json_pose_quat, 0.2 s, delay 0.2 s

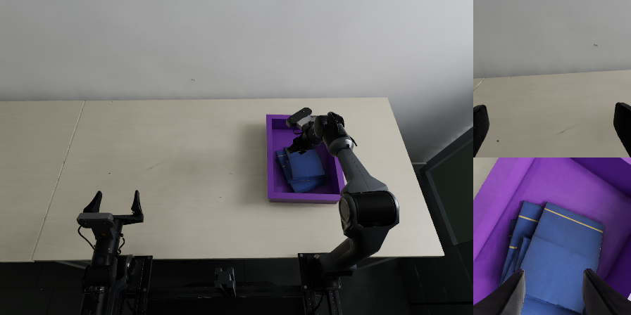R 389 -268 175, 33 4 -94, 46 -88 12, 45. L 186 310 223, 99 4 -10, 3 -100 -6, 100. Camera -102 -39 968, 49 0 -87, 0 -100 -1
{"right": {"position": [0.389, -0.268, 0.175], "rotation": [0.020, 0.956, 0.242, 0.167], "gripper": 0.045}, "left": {"position": [0.186, 0.310, 0.223], "rotation": [0.034, -0.740, 0.008, -0.671], "gripper": 0.100}}

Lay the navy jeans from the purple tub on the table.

{"right": {"position": [0.417, -0.249, 0.151], "rotation": [0.038, 0.900, 0.411, 0.142], "gripper": 0.040}}
